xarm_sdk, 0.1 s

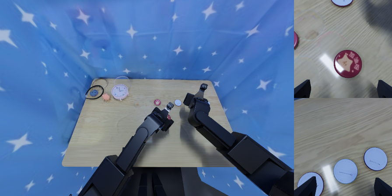R 500 -266 106, 64 -30 -71, -42 -91 0, 62. L 396 -80 84, 44 -45 -78, -71 -71 1, 73. Base. Camera 218 27 613, 50 -1 -87, -1 -100 1
right.set_servo_cartesian([500.4, -265.7, 106.2, -180.0, -45.0, -24.7])
right.set_gripper_position(524)
left.set_servo_cartesian([396.0, -79.6, 83.6, 179.1, -38.9, -44.4])
left.set_gripper_position(617)
base.move(0.0, 0.0, 0.0)

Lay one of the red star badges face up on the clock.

right.set_servo_cartesian([500.4, -265.6, 106.1, -179.9, -44.9, -24.8])
right.set_gripper_position(533)
left.set_servo_cartesian([387.8, -90.3, 69.6, 179.0, -36.0, -44.5])
left.set_gripper_position(624)
base.move(-0.2, 0.0, 0.0)
